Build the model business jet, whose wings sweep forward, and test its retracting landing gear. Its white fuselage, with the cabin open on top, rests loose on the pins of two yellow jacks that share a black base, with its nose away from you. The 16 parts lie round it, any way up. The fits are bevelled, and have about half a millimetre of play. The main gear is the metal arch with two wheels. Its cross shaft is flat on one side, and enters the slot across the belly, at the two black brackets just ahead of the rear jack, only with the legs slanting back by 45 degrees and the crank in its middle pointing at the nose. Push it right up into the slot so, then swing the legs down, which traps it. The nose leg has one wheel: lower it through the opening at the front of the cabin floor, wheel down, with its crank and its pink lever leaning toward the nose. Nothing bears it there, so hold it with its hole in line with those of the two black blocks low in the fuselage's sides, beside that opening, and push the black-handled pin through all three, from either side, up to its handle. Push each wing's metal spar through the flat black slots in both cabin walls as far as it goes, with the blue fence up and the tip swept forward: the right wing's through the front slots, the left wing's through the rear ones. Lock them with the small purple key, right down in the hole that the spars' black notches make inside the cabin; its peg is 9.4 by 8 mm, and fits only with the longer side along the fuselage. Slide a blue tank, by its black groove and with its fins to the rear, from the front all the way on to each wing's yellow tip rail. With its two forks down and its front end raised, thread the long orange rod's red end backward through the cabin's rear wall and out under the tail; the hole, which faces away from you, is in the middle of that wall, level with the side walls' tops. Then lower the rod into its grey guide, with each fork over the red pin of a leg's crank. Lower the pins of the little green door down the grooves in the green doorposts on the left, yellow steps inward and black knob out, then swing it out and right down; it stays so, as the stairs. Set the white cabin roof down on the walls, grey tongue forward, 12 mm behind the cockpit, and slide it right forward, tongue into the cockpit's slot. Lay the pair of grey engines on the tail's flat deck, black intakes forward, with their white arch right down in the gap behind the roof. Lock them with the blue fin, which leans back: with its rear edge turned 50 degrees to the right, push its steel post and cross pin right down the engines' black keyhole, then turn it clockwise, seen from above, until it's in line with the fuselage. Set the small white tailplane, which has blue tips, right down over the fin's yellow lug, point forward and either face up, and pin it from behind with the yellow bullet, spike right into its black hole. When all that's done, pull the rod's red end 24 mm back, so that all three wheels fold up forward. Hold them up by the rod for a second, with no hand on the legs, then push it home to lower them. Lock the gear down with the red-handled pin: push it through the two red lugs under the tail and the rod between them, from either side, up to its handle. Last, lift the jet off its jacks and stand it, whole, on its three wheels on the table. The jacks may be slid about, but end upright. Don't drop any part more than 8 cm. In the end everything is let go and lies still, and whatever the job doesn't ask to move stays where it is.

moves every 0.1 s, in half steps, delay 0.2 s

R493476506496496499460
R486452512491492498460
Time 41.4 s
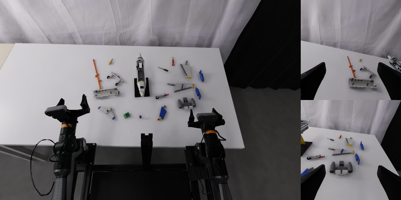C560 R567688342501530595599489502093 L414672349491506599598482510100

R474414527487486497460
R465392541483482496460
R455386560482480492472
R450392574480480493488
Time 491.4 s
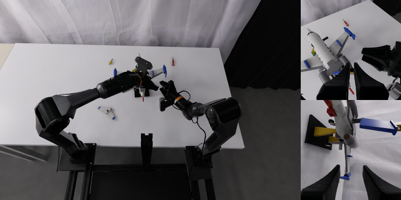C560 R519692381445523580492403522043 L501670375539572557583499444007

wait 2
L500494500500500500509
L500492500
L500492500
L500492500
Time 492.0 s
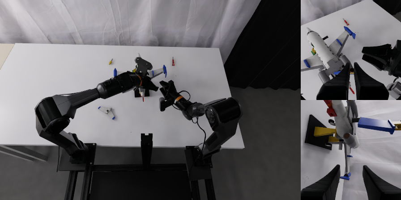C560 R519692381445523580492403522043 L500671375539572557583499444007

L500492500
L500492500
L500492500
L500494500
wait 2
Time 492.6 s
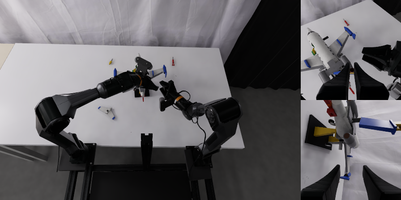C560 R519692381445523580492403522043 L501670375539572558583499445008

hold
hold
L500504500
L500508500
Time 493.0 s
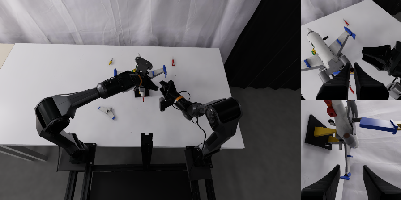C560 R519692381445523580492403522043 L500670375539572557583499445008

L500514500
L500518500
L500522502
L500524502
L500524502
L500528500
L500524500
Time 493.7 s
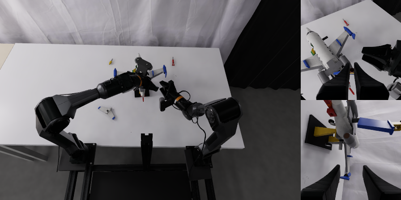C560 R519692381445523580492403522043 L501671375540572558583499444008

L500518500
L500512500
L500512500
L500510500
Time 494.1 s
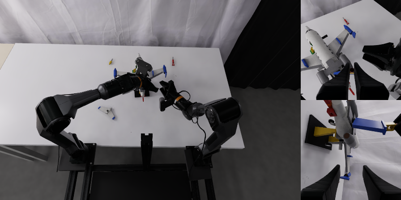C560 R519692381445523580492403522043 L501673376539572558583499445008

L500510500
L500508500
L500506500
hold
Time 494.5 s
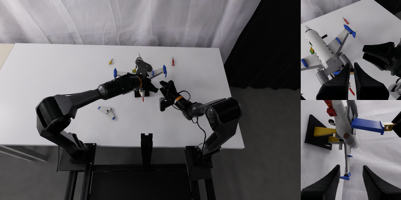C560 R519692381445523580492403522043 L501674376539572557583499444008

hold
hold
L497502497500510500500
L495500495502522500500
L492500492502530500500
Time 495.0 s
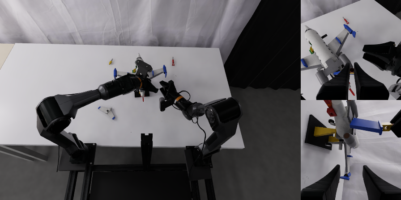C560 R519692381445523580492403522043 L501674375540572557583499444008

L489498490500532498500
L489500490500530498500
L489500488500530500500
L489500488500530500500
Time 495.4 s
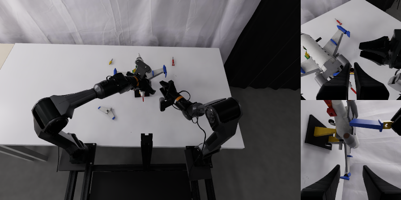C560 R519692381445523580492403522043 L500674374550571550572498430008

L487502489498530500500
L487502489498532500500
L489502488499532502500
L489502488499532502500
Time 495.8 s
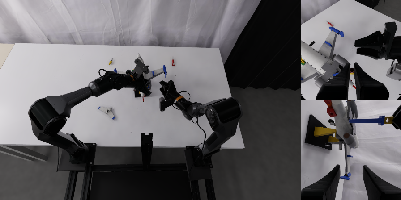C560 R519692381445523580492403522043 L499674373559570540557498418008

L489502488499532502500
L487502489499534502500
L489500490498534500500
L491500490498534500500
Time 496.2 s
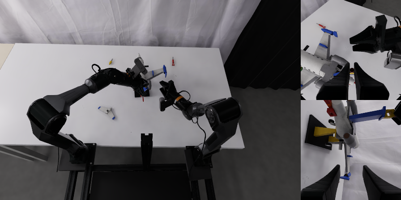C560 R519692381445523580492403522043 L498674372564571529543499410008

L492500492498534500500
L492500492498534500500
L492500492498534500500
L490500494498534500500
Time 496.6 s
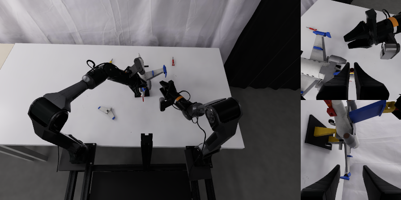C560 R519692381445523580492403522043 L496674371568571519528499404008

L490498494498536499500
L492498494498526499500
L497498495500514498500
L500498498500506498500
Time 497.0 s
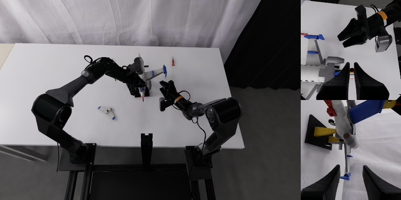C560 R519692381445523580492403522043 L495674370569572507511499401008

hold
hold
L500498500498502499514
L500498500498502499514
